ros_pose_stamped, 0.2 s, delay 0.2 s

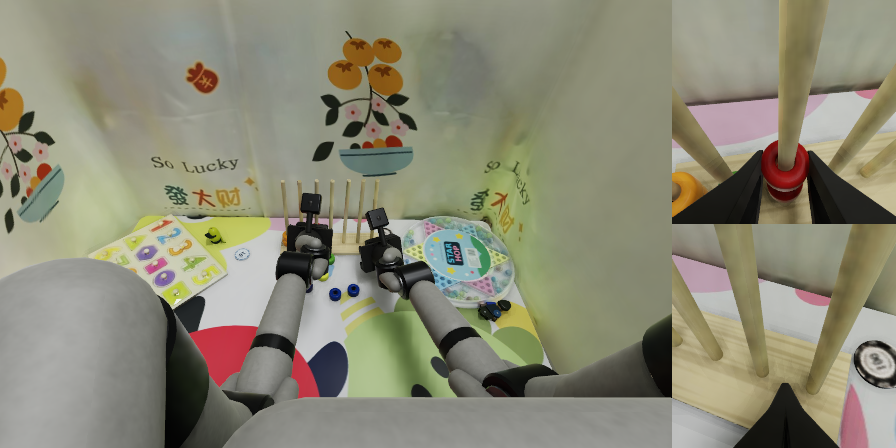R 627 -25 22, 80 30 -52, 35 -93 0, 0. L 638 106 65, 87 -11 -48, -13 -99 -1, 27. Base. Camera 67 60 667, 70 0 -71, 0 -100 1
right_pose: {position: {x: 0.6268, y: -0.0246, z: 0.0224}, orientation: {x: -0.857, y: -0.158, z: -0.482, w: 0.088}}
right_gripper: {position: 0.0000}
left_pose: {position: {x: 0.6384, y: 0.1063, z: 0.0653}, orientation: {x: 0.858, y: -0.059, z: 0.509, w: 0.031}}
left_gripper: {position: 0.0268}
base: {forward: 0.0000, left: 0.0000, turn_left: 0.000}

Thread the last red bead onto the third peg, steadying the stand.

left_pose: {position: {x: 0.6369, y: 0.1063, z: 0.0541}, orientation: {x: 0.859, y: -0.058, z: 0.508, w: 0.032}}
left_gripper: {position: 0.0246}
